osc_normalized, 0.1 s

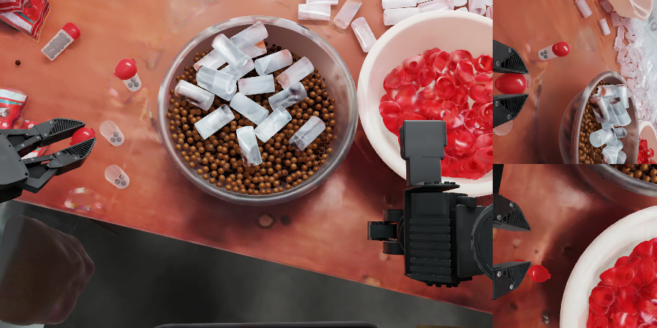R 269 -192 80, 16 -5 -99, -2 -100 5, 39. L 398 273 102, 53 -61 -59, -79 -61 -7, 27. Camera 149 -2 864, 27 4 -96, 2 -100 -3

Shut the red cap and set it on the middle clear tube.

[-0.002, -0.060, -0.030, -0.009, 0.090, -0.018, 0.27, -0.008, 0.029, -0.004, -0.016, 0.037, -0.004, 0.62]
